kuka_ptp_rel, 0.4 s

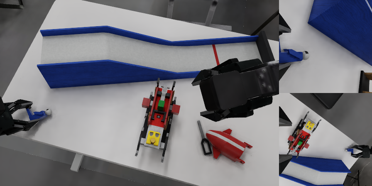R joints 110 -133 -121 -123 -9 31 76, 411 -34 369, 5 51 -86, 77 53 36, 52. L joints 24 48 7 -78 15 -14 -39, 357 444 26, 65 -46 -61, -68 -71 -20, 54. Camera 151 7 853, 42 15 -90, 33 -94 0

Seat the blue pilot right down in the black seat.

R: PTP_REL {A1 1.45, A2 -1.99, A3 2.19, A4 0.64, A5 2.26, A6 0.31, A7 -2.03}
R: GRIP(52.6)
L: PTP_REL {A1 4.87, A2 1.76, A3 3.81, A4 -6.60, A5 1.94, A6 3.54, A7 0.67}
L: GRIP(13.3)
